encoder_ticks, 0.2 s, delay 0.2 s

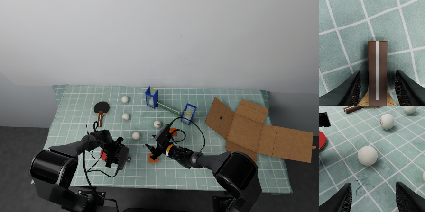R joints 48 106 -39 -12 -31 8, 273 41 73, 46 69 -56, 83 -56 -1, 50. L joints -13 100 -38 -27 39 113, 208 187 17, -8 -26 -96, -96 28 0, 41. Camera -7 -4 911, 50 1 -87, 3 -100 0
2594,3257,1602,1915,1700,2134,50,1904,3188,1621,1746,2490,3332,41

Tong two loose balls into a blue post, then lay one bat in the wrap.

2594,3257,1602,1915,1700,2134,50,1907,3131,1597,1782,2556,3276,42
